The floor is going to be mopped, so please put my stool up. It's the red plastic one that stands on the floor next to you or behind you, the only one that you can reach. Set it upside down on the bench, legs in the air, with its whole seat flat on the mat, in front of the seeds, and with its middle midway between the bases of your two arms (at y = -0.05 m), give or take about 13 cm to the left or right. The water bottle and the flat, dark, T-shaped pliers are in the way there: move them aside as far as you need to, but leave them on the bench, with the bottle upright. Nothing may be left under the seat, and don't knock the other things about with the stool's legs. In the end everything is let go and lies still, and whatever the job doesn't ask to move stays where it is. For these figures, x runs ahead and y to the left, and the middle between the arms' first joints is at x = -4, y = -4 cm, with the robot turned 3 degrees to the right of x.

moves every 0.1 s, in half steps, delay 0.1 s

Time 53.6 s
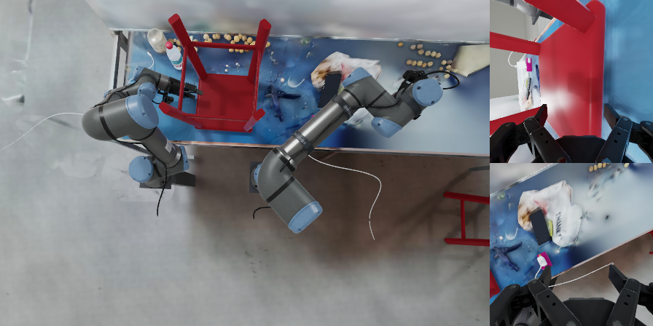C584 R632781339509598518589500454088 L436869378581556484444583504087

L474482504
L474480504
L475480503
L475478503
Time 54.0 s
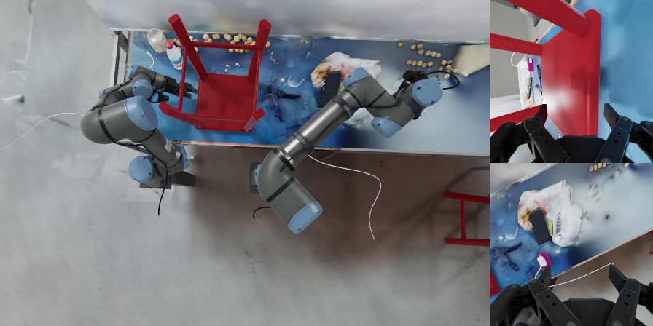C584 R632781339509598518589500454088 L432865379581556484444583504087

L477478502
L479478501
L481476501
L481474501
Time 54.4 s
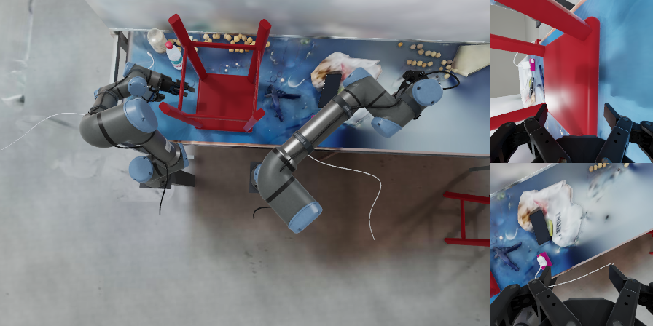C584 R632781339509598518589500454088 L428861379581556484444583504087

L482474503
L482474503
L482474503
L482474503
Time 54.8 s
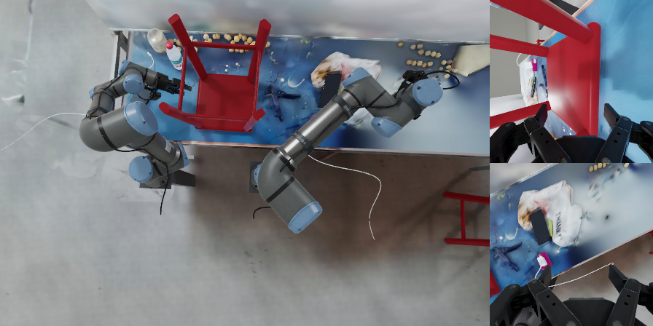C584 R632781339509598518589500454088 L425856379581556484444583504087

L484474502
L484474502
L487484501
L494494500
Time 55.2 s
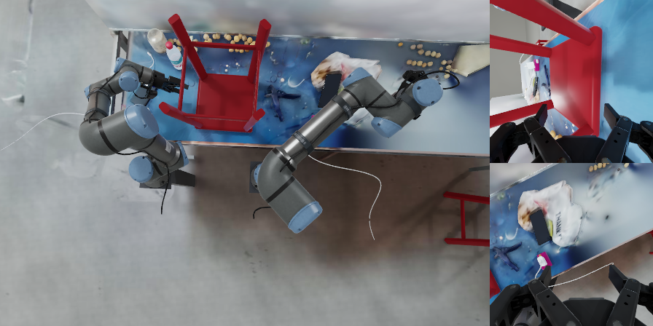C584 R632781339509598518589500454088 L423852379581556484444583504087

hold
hold
hold
hold
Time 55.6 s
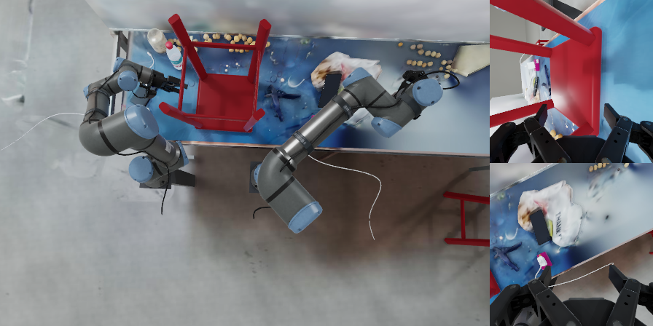C584 R632781339509598518589500454088 L422851380581556484444583505087

hold
hold
hold
hold
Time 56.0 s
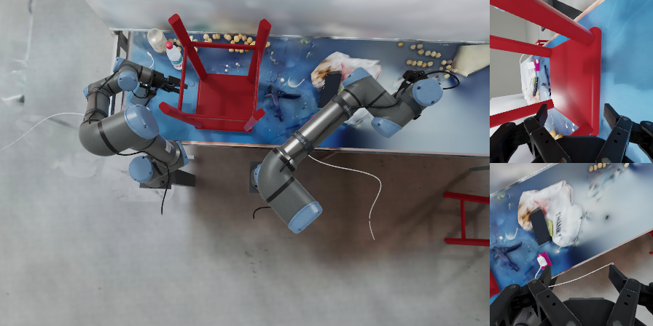C584 R632781339509598518589500454088 L422851379581556484444583505087

hold
hold
hold
hold
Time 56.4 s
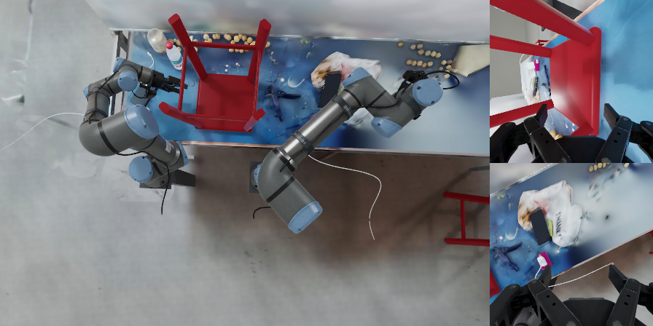C584 R632781339509598518589500454088 L422851379581556484444583505087

done
